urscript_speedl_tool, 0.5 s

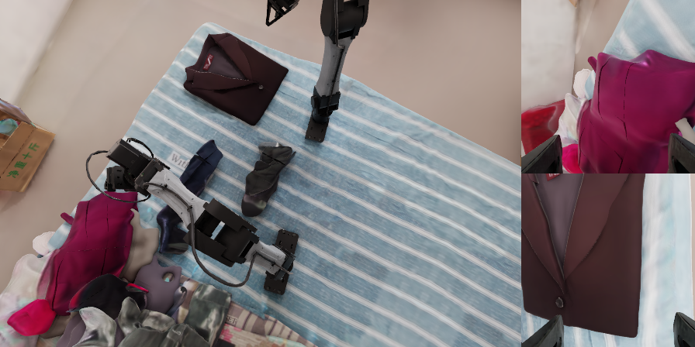R 45 706 700, -49 86 -18, 46 42 78, 69. L -430 731 119, -79 60 -15, 59 80 9, 66. Camera 1073, 0 98 21, 100 0 0

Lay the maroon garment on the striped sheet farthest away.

speedl(in_tool([0.000, 0.000, 0.000, 0.00, 0.00, 0.00]), a=5) # right
rq_move(74) # right
speedl(in_tool([-0.025, 0.076, 0.076, 0.00, -0.20, -0.15]), a=5) # left
rq_move(47) # left
